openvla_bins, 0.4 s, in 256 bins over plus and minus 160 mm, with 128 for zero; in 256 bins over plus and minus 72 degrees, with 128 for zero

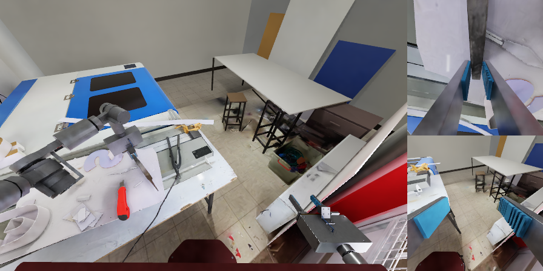R 380 244 530, -1 -38 92, 100 1 1, 74. L -377 107 743, -4 69 73, -72 48 -50, 17. Base. Camera 648, 1 -71 -70

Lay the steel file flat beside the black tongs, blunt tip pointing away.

128 128 128 128 128 128 255 155 130 148 128 141 141 0 128 128 128
